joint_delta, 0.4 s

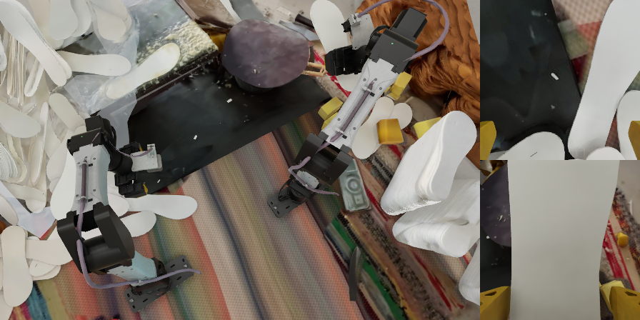R joints -67 79 98 -82 -34 -44, 194 -471 341, 67 -13 -73, -23 -97 -4, 68. L joints -14 100 78 -71 16 97, 286 133 121, -12 -25 -96, -94 35 2, 94. Camera -113 43 1023, 29 -19 -94, -54 -84 0

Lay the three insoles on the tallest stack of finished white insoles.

R372474541486473520494 L500500500500500500501
